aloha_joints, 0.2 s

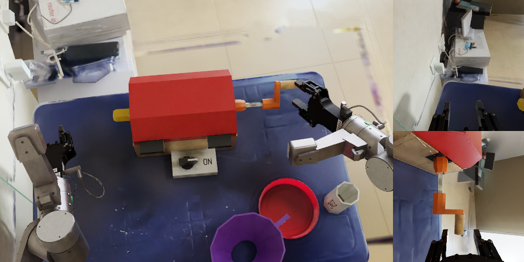R joints 70 69 -108 -94 1 1 -10, 541 -265 116, 80 40 -44, 50 -3 87, 42. L joints 2 24 19 -116 -41 35 45, 506 260 146, 89 16 -43, 18 -98 0, 41. Camera 153 12 988, 36 -5 -93, -14 -99 0
[0.037, 0.422, 0.326, -2.030, -0.710, 0.613, 0.787, 0.59, 1.223, 1.205, -1.879, -1.643, 0.024, 0.018, -0.170, 0.59]

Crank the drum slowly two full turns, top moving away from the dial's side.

[0.037, 0.422, 0.326, -2.030, -0.710, 0.613, 0.787, 0.60, 1.222, 1.215, -1.881, -1.646, 0.022, 0.027, -0.168, 0.61]
